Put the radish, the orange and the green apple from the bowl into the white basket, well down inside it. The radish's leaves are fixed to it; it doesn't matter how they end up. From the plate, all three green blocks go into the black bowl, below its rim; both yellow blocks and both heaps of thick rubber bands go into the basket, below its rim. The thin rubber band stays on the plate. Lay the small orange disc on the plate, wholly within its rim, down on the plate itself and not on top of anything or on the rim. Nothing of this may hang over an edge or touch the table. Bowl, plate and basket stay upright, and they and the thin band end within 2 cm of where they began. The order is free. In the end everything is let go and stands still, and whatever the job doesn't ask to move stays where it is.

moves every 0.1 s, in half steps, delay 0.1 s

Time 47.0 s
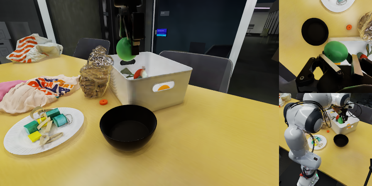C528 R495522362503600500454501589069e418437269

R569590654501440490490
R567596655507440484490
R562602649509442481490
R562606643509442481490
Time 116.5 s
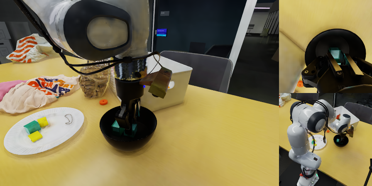C528 R493572330500600500469500405034e421437268

hold
hold
hold
hold
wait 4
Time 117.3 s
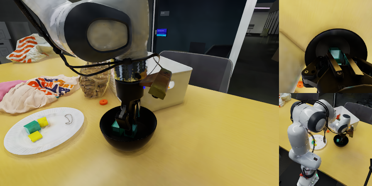C528 R493572330500600500469500405034e421437268

hold
hold
hold
R500498500500500500516
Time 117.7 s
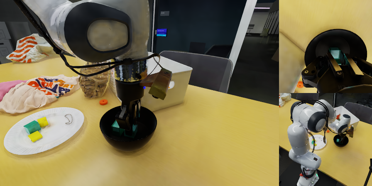C528 R493572330500600500469500405034e421437268

R500498500500500500516
R500498500500500500516
R500498500500500500510
hold
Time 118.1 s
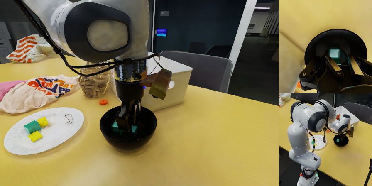C528 R493572330500600500469500405050e421437268

hold
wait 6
R498468500
R496438500
R468416500
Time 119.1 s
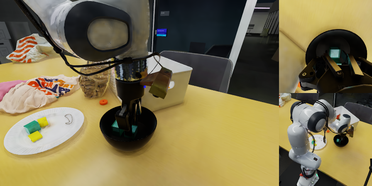C528 R494569331500600501470501405050e419436265

R440404497498504502500
R398412496498510500500
R365426494496514500500
R341452489496514500500
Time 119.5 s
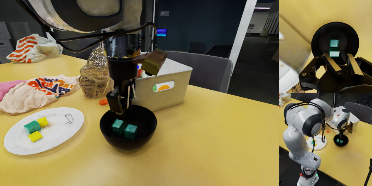C528 R484557334499600502468501405050e413435256

R331470487496514498500
R331488485496514498504
R333500483496514498500
R335508483496516498506
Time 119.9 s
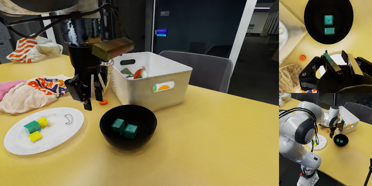C528 R460553335499600501464501407054e404435244

R335510485498518498500
R335512489498520500500
R335512491500518500500
R337512491500518500500
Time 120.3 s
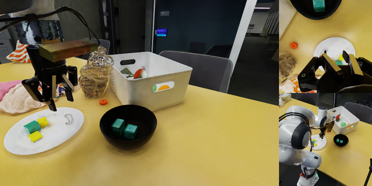C528 R436555336500600500459500409057e399436236

R339512493500518500500
R377530491500516500500
R413548491500514500500
R458542492500512500500
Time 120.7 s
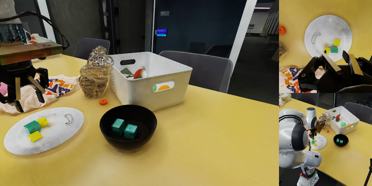C528 R415558336500600500455500411057e397437232

R482532493500510500500
R492520498500508502500
R492512502500506502500
R492510502500506500500
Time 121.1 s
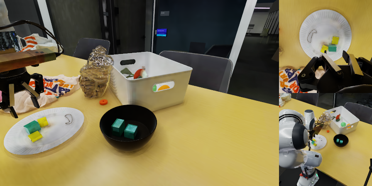C528 R414560335500600500453500412057e397437233

R492510502500506500500
R492510502500506500500
R492510502500506500500
R492510502500506500500
R492510502500506500500
R494510500
R496508500
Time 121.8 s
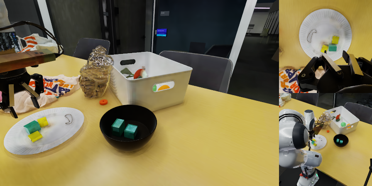C528 R413561335500600500452500412057e398437233

R498504498
hold
hold
hold
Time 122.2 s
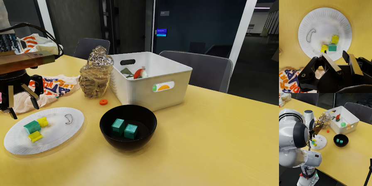C528 R413562336500600500451500413057e398436235

R500526500502498500500
R500554500
R500564498
R500564496
R500552498
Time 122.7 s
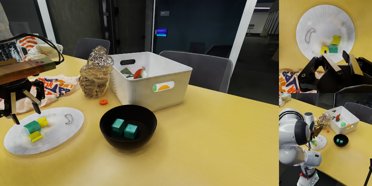C528 R413569335500600501452501412057e399436239

R500542500
R500528500
R500516500
R500506500
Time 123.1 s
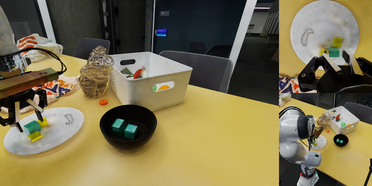C528 R413574335500600500452500413057e400435244

hold
hold
hold
R500498502500498500460
